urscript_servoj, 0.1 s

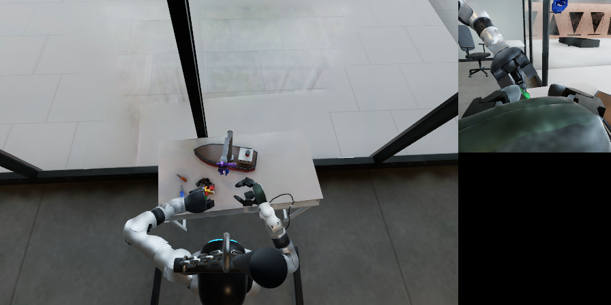R joints -7 -32 7 -35 33 44 -11, 276 -56 181, 15 99 1, 99 -15 -1, 33, tips -29 64 133, -27 102 131, -57 44 58. L joints -67 70 -101 -8 57 2 47, 263 87 100, 32 -20 -93, -18 -97 15, 24, tips 23 62 121, 23 89 125, 50 34 46. Camera 26 -8 1100, 42 -2 -91, -2 -100 1
servoj([-0.1192, -0.5523, 0.1265, -0.6135, 0.5740, 0.7669, -0.1908]) # right
rq_move(167) # right
set_thumb([-0.029, 0.064, 0.133]) # right
set_index([-0.027, 0.102, 0.131]) # right
set_middle([-0.057, 0.044, 0.058]) # right
servoj([-1.1639, 1.2187, -1.7675, -0.1424, 0.9913, 0.0321, 0.8230]) # left
rq_move(190) # left
set_thumb([0.023, 0.062, 0.121]) # left
set_index([0.023, 0.089, 0.125]) # left
set_middle([0.050, 0.034, 0.046]) # left

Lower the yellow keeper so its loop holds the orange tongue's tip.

servoj([-0.1186, -0.5562, 0.1319, -0.6139, 0.5646, 0.7606, -0.1927]) # right
rq_move(176) # right
servoj([-1.2615, 1.2006, -1.7289, -0.1069, 0.7393, -0.1562, 0.7190]) # left
rq_move(255) # left
